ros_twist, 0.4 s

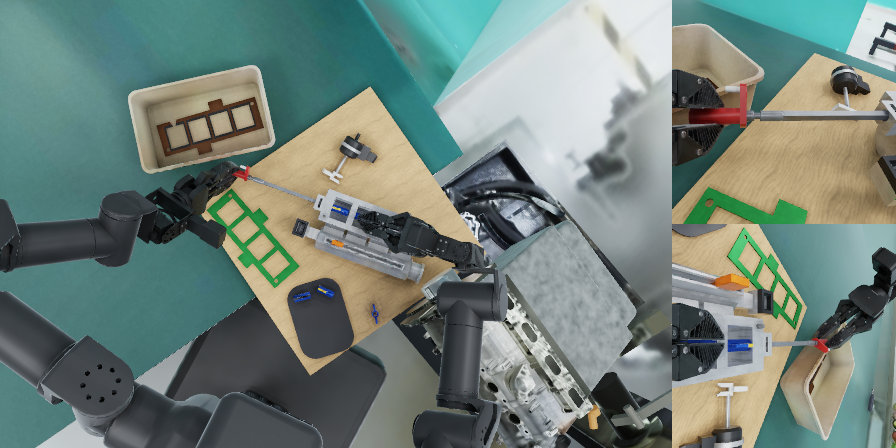R 454 21 120, -15 85 -50, 98 18 0, 4. L 399 328 96, 71 -22 -67, -70 -12 -71, 16. Camera 356 33 1532, 4 3 -100, 50 -87 0

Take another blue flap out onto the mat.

right_twist: {linear: {x: 0.000, y: 0.000, z: 0.000}, angular: {x: 0.00, y: 0.00, z: 0.00}}
right_gripper: {position: 0.000}
left_twist: {linear: {x: -0.006, y: 0.031, z: 0.000}, angular: {x: 0.00, y: 0.00, z: 0.00}}
left_gripper: {position: 0.000}
